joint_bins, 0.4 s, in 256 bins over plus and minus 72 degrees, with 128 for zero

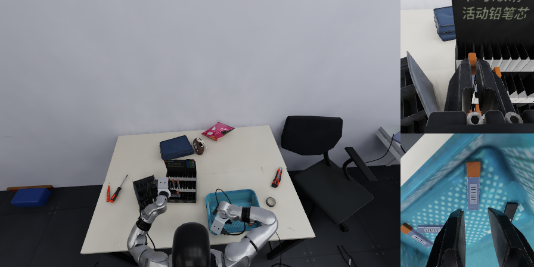R joints -81 -71 80 -36 -6 15 73, 202 -136 60, 0 0 -100, 56 83 0, 27. L joints -47 49 -15 -18 -78 47 45, 398 137 168, 93 -10 -36, -10 -99 0, 5. Camera -92 -32 1077, 67 -2 -75, -7 -100 -3

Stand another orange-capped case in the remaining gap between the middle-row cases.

133 132 132 130 122 131 123 86 129 127 127 129 131 126 126 0
